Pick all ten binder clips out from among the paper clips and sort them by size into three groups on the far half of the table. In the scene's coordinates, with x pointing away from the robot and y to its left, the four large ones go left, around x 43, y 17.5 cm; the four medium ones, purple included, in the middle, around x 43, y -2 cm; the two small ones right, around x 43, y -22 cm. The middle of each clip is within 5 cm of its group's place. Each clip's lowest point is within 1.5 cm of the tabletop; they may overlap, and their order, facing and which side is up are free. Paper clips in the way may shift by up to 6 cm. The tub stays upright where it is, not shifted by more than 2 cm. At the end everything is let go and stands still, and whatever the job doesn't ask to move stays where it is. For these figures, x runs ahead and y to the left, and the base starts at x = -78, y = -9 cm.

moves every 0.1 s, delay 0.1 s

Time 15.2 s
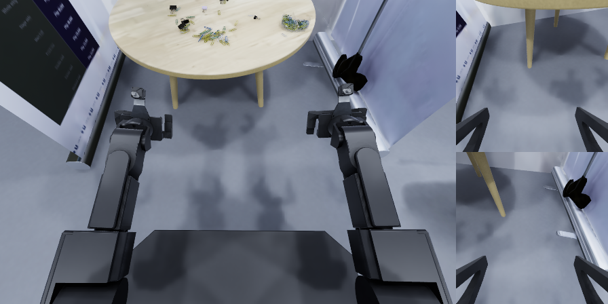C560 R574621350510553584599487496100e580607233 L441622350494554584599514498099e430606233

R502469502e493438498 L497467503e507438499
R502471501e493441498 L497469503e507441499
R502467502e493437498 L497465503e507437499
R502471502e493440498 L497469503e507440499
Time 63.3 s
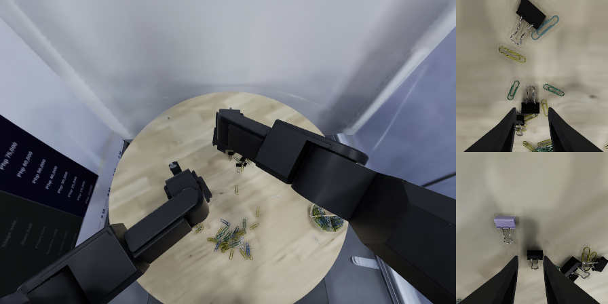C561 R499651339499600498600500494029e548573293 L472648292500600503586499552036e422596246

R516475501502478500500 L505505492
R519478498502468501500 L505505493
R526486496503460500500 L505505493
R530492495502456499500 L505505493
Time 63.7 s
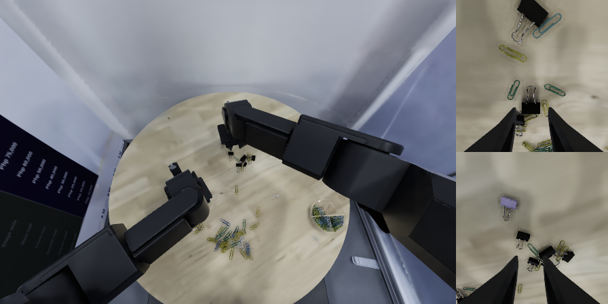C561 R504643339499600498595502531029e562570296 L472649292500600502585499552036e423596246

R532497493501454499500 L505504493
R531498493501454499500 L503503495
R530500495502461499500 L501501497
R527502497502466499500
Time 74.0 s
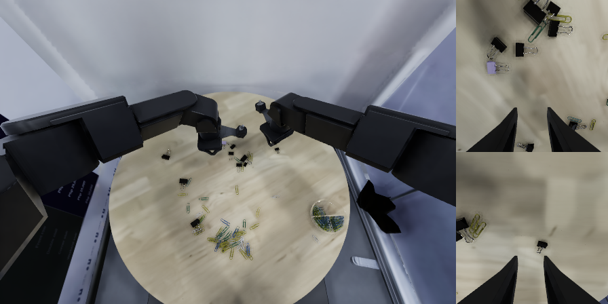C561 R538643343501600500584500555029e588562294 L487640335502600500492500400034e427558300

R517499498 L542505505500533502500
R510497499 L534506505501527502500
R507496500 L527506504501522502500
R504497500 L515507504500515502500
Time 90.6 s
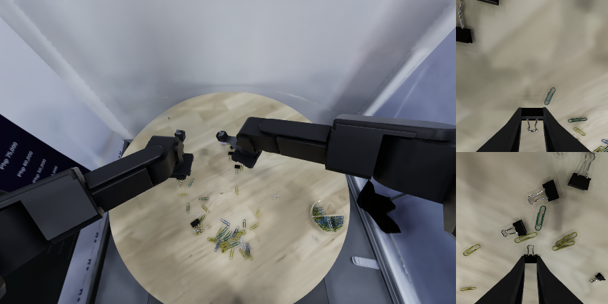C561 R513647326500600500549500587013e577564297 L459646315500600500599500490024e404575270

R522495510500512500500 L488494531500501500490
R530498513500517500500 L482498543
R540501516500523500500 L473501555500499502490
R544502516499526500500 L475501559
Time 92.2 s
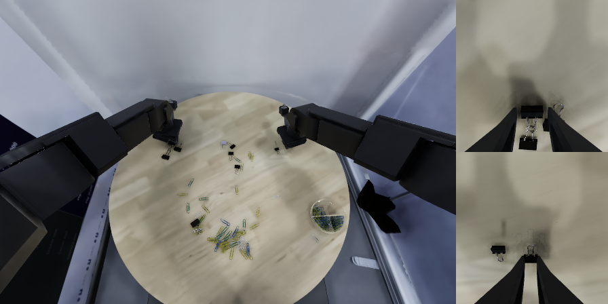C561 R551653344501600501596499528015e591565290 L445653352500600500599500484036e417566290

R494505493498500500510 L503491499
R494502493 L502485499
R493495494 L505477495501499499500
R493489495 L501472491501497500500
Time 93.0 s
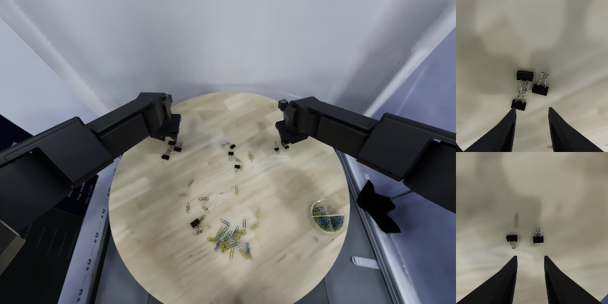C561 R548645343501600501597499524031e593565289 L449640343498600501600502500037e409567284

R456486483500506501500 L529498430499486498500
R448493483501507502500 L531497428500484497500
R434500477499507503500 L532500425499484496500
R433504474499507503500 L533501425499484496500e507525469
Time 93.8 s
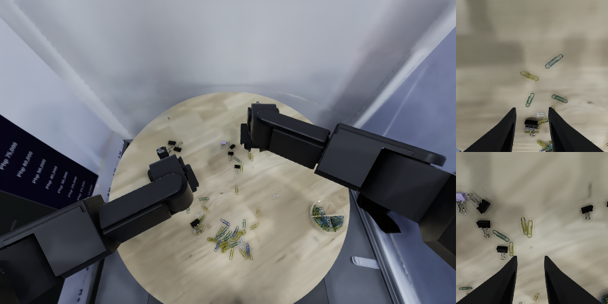C561 R517639333499600502600501495031e574572291 L465639295496600504588501547037e412586258

R473515486498504499500 L516514462497491498500
R482516485497503499500 L509509474497493498500
R492515494 L504512486497496499500
R495518495 L502516492498498500500
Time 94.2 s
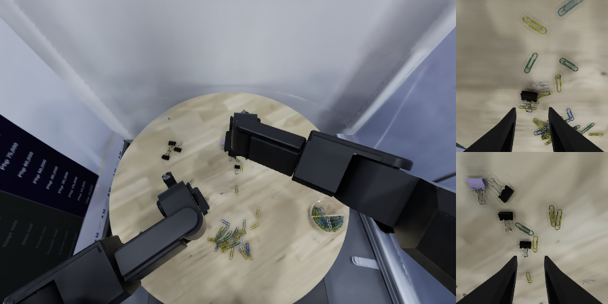C561 R507653326499600501600501490031e564585287 L471652279500600502583498556037e420605237

R496520492 L503519490497498499500
R494518492 L501518490496498499500
R493514493 L501514491497498500500
R493511493 L500511493
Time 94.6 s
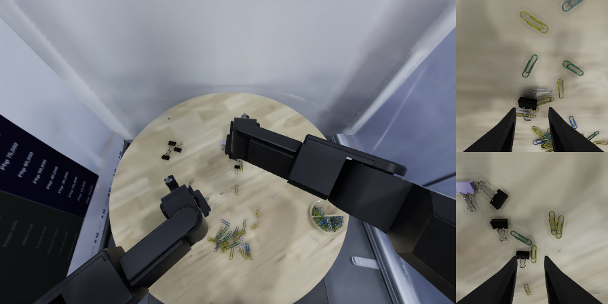C561 R508658327500600502599500490031e563587285 L471657279501600502583498556037e423607231

R493508492 L502508491497499499500
R494506492 L502506490497499499500
R492505492 L501505491
R492505492 L502505491
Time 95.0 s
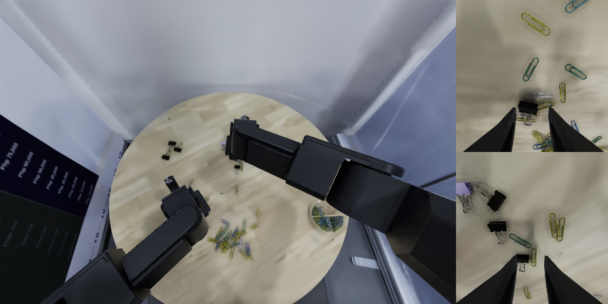C561 R508659327501600501599500489031e562587285 L471659279500600502583498556037e424608230

R492504492 L502504492497499500500
R492504492 L502504492497499500500
R494503494 L501503494e504501493
R498502497 L501502496e504501494
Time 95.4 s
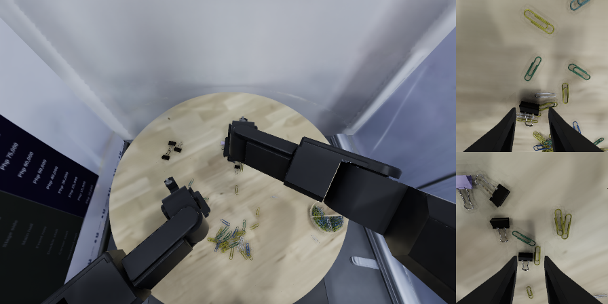C561 R506660325500600500599500490031e561588284 L471659278500600501582499557037e424608229

L501501497
hold
L499498502
L498499502
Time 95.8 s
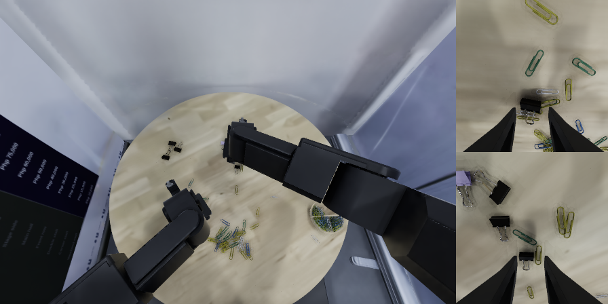C561 R506661325500600500599500490031e561588284 L472660277500600500582500557037e425608228

L499499502
L499499502
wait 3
R497499498 L499501500
R495499496 L499503499
R495500495 L500505499
R496502496 L502507496
R498503498 L504508494
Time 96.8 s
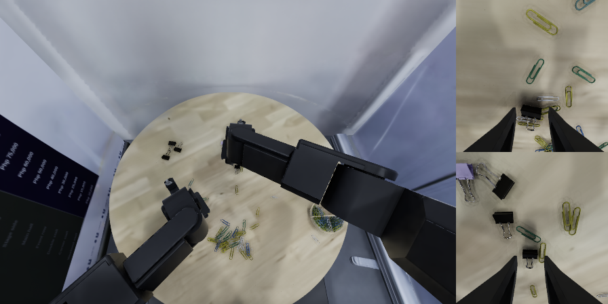C561 R505661323500600500599500489031e560588284 L470661278499600502582500557037e425608227

R499504500 L504507493
R500506500 L503506495
R501507500 L504505495e508502489
R501506499 L504503495e508502490
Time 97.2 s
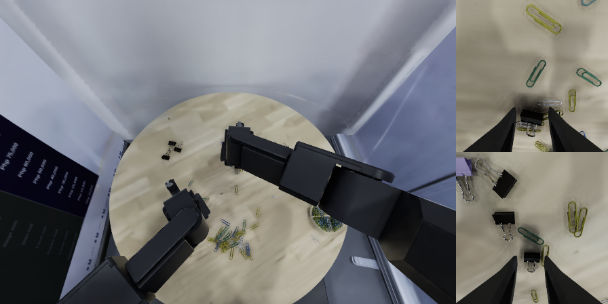C561 R504663323500600500600500490031e559589283 L470663278499600501582500557037e427609226

R501503500 L504502494
L503501495
L502501495
R501499501500501500479 L503501495499500499479
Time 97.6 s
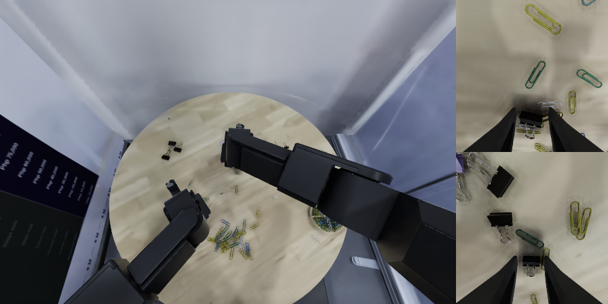C561 R504665323500600500600500490031e558590282 L470664278499600501582500557037e428609224

R501499501500501500479 L502500496499500499479
R500500500500500500489 L502499498499500499487
R500500500500500500493 L501499499500500499491
R500499500500500500493 L501499500500500500491
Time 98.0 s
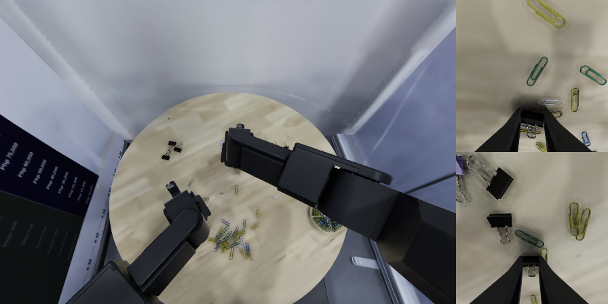C561 R505665323500600500599500490018e558590282 L471664277500600500582500557025e429609223

R500499500500500500493 L502499499500500500491
hold
hold
R500497500 L500497500
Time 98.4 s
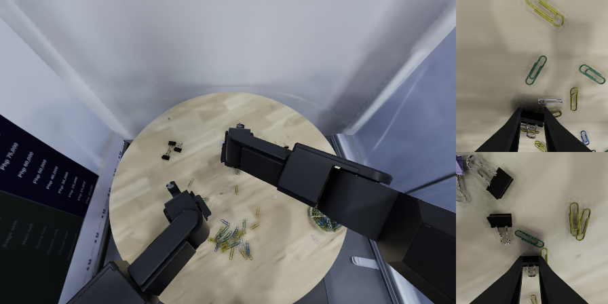C561 R505665323500600500599500490018e558590282 L471664277500600500582499557025e429610223

R500495500 L500495500
R500489501 L499489501
R500483502 L498484503
R500477504 L497478507
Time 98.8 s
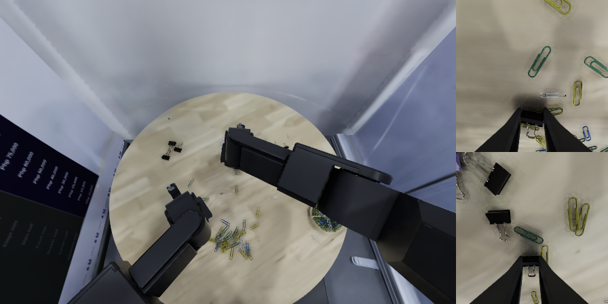C561 R504664322500600498599500488018e558589283 L472663274501600497581501558025e428609224

R502476505 L493475511503502501490
R507482510503499500490 L493481514504502501490e490496511
R508490510503499499490 L494489513504502501490e496498503
R508496506 L497495506
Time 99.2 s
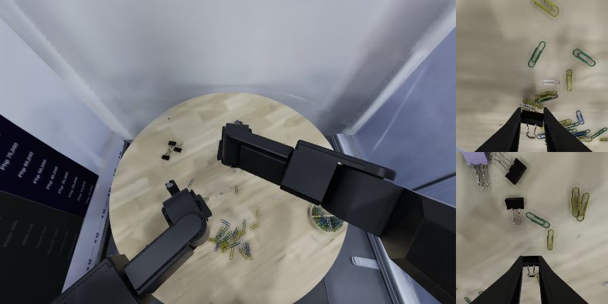C561 R502658321498600498599501489018e559588284 L472657275500600498582501557025e425608228

R507496505 L499496504
R507496506 L499496504
R507496506 L499496504
R506496506 L499496503
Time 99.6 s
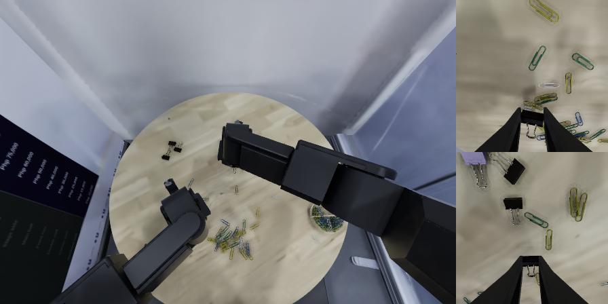C561 R503658321499600498599501489018e560588284 L471657276500600498582501557025e425608227

R503497504 L498497503
R501498501 L498498503
R500499500500500500504 L499499502
hold
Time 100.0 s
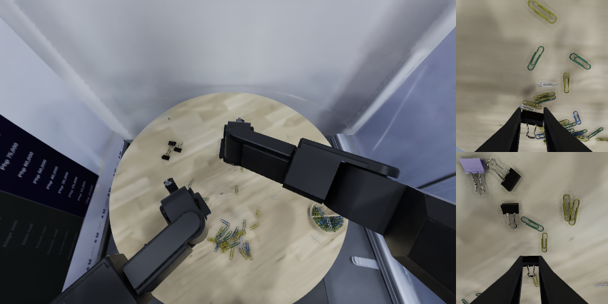C561 R504657322500600499599500490018e561587285 L471657276501600499582500557025e425608227

R501500500500500500490
hold
R497497504500497500490 L497496506500502500490
R492494508500494500504 L495493512500504500490
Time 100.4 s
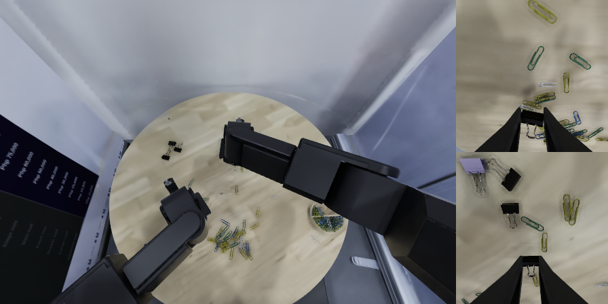C561 R503657322500600499600500490018e560587285 L472656276501600498582500557025e425608228

R483494517501488500500 L488494529502510501490
R475497522500483500490 L482495543503516502490e481488530
R470505522499482499490 L477498552501518502490
R467510522499482500504 L471501559501520503490
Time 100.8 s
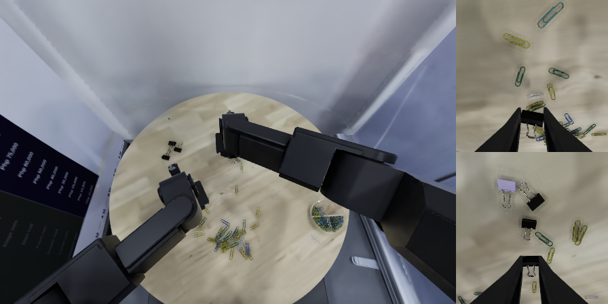C561 R499656329499600500599501511018e556582290 L471654286504600499592497540025e420605238

R477517516499488499500 L463501567502521504490
R489520512499493497490 L463502567500522503490e473466554
R497519504499498498490 L463502566500521504490e476463555
R499515500499501499504 L459501567502521507490
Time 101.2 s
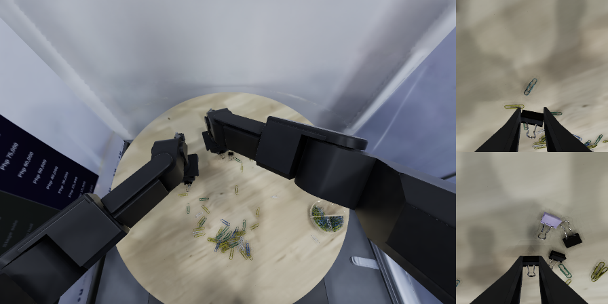C561 R490661336499600500596501529018e544578293 L464654311506600499600495505025e413597254

R497510497 L467509552500517504490
R495508495498501500490 L470517542499514504490
R491504494499500501514 L474522527497508504490
R490502494499500501513 L479523519497503504490e507487522
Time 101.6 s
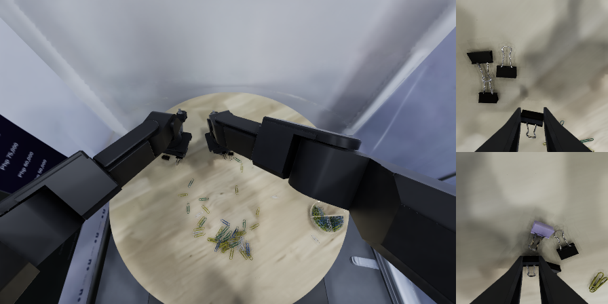C561 R492665337501600500596499528018e541578293 L455656332503600502597498477025e410587269

R491498495499500501511 L491520508498501502490
R491495495 L497516502
R490489495 L502511500
R490483495 L502508500
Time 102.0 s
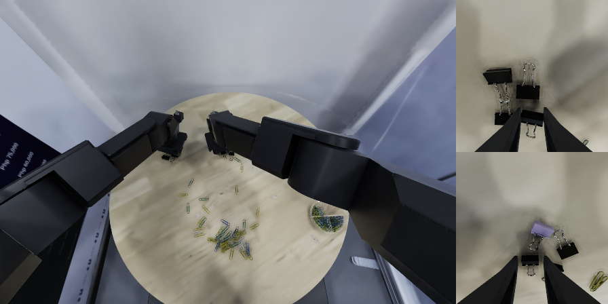C561 R492664337501600500596499527029e542578293 L450662335501600500597500476025e412585273

R498479496 L502505500499500500514
R511477499 L502503500499500500511
R526475499 L502499501500500501508
R533475495 L502496501
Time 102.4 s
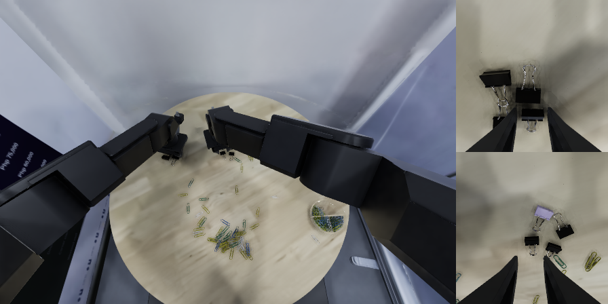C561 R494657335501600499596500527029e550577293 L450664335500600500597500476035e412585274

R544474491 L504490500
R552474489 L503484501
R561473487 L500477499
R565473486 L491474497e480486498
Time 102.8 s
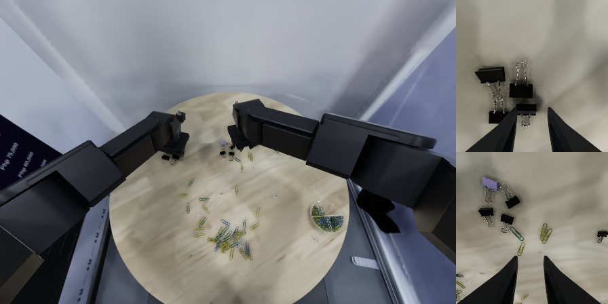C561 R514648331501600499596500527029e573576292 L452661334501600499597499476035e411584273

R567477485 L482474490e471483492
R566480484e566476479 L478474484
R562488484e557477477 L478473479
R561495486 L478476473
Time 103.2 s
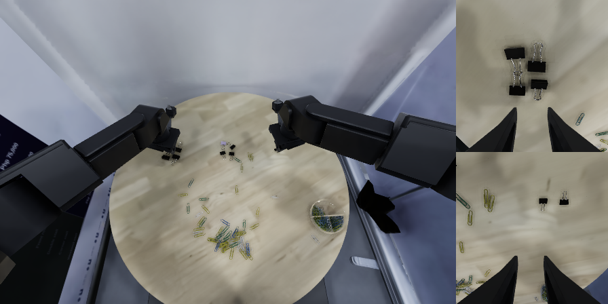C561 R543640326500600499596500528029e600569284 L446650331499600501597501476035e402579270

R549498489 L478479470
R541498490 L479476474e469476484
R526502490 L486479483e476475492
R516502492 L487485488
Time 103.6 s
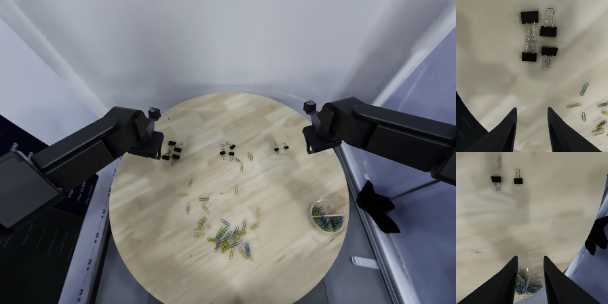C561 R563639323501600501596499529029e615562276 L438642321501600499597499477035e391574263

R504501495 L496490498
R499501496 L499494500
R497502496 L497497500
R497502497 L496497501
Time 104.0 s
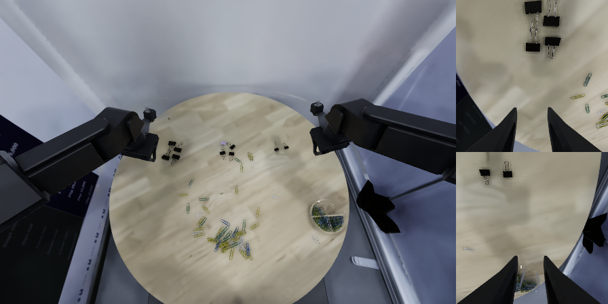C561 R566639323501600501596499529029e618561274 L437640319500600500597500475035e388571262

R497502497 L497497501
R498501498 L496497501
R498500499 L497497501
L498498500
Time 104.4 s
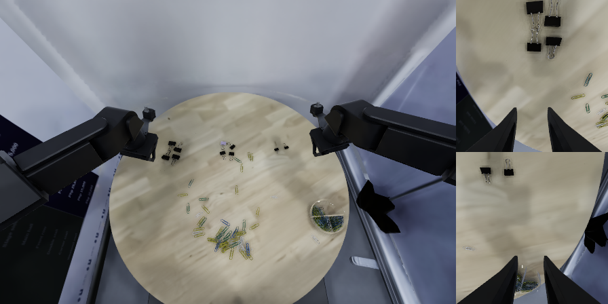C561 R566639322500600500596500528029e618561274 L436639319500600500597500476035e388570262

hold
hold
hold
hold
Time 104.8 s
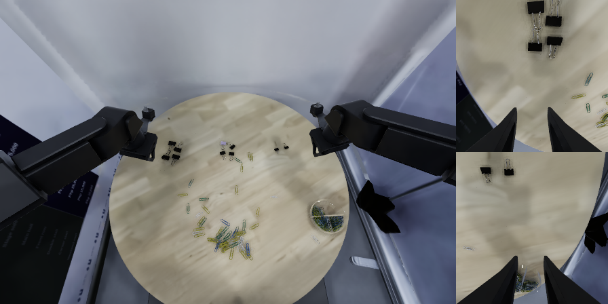C561 R566639322500600500596500528029e618561274 L436639319500600500597500476035e388570262

hold
hold
hold
hold
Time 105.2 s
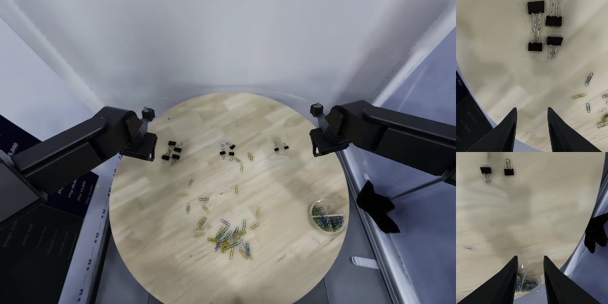C561 R566639322500600500596500528029e618561274 L436639319500600500597500476035e387570262

hold
hold
hold
hold
